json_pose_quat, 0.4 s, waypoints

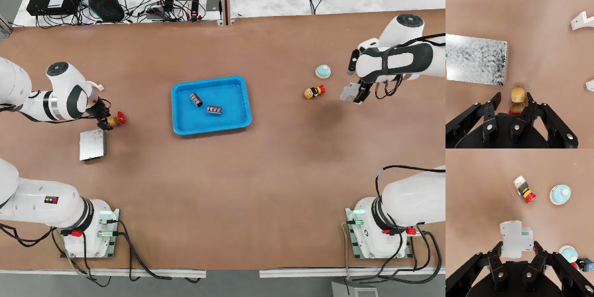R 467 -516 106, 0 0 -100, 94 -34 0, 77. L 404 522 37, 0 -1 -100, 95 31 0, 66. Camera -144 -28 1029, 38 5 -92, 0 -100 -6
{"right": {"position": [0.467, -0.516, 0.106], "rotation": [0.000, 0.818, 0.575, -0.002], "gripper": 0.077}, "left": {"position": [0.404, 0.522, 0.037], "rotation": [0.002, 0.585, 0.811, -0.003], "gripper": 0.066}}

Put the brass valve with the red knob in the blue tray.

{"right": {"gripper": 0.037}, "left": {"position": [0.414, 0.523, 0.024], "rotation": [0.001, 0.581, 0.814, -0.001]}}
